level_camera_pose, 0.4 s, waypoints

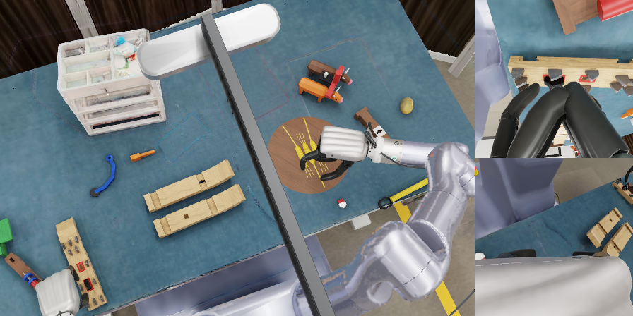R 180 1130 390, -51 65 -56, -86 -43 28, 48, tips -16 92 121, -32 127 144, -31 74 86, -43 74 67, -58 71 57. L -364 1213 136, 40 86 31, -48 -9 87, 33, tips 21 94 119, 44 118 142, 34 77 77, 47 83 63, 62 81 51. Camera 1262, 0 94 35, 100 0 0
R545783347449565444414457528048t500500500i500500500m500500500r500500500l500500500 L409803284540586531452491587033t500500500i500500500m500500500r500500500l500500500

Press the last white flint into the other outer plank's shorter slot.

R558791341474589462404471497044 L409803284540586531452491587038t500500499i500499500
